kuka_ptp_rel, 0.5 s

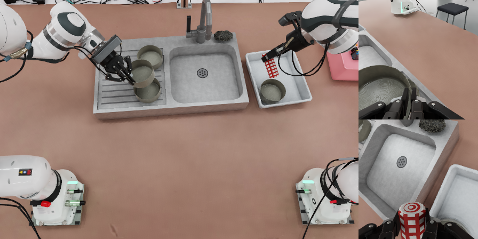R joints 17 0 -4 -137 46 138 -53, 489 -320 210, 6 50 -86, 55 -74 -39, 38. L joints 1 15 -18 -125 -45 109 139, 394 228 191, -48 -63 -60, -79 62 -2, 9. Camera -99 33 1037, 36 1 -93, 0 -100 -1

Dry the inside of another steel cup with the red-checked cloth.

R: PTP_REL {A1 0.26, A2 -7.20, A3 -2.46, A4 -7.05, A5 17.01, A6 -8.78, A7 -26.45}
R: GRIP(0.4)
L: PTP_REL {A1 -3.32, A2 -1.71, A3 -4.04, A4 -4.61, A5 -8.12, A6 4.37, A7 0.03}
L: GRIP(0.0)
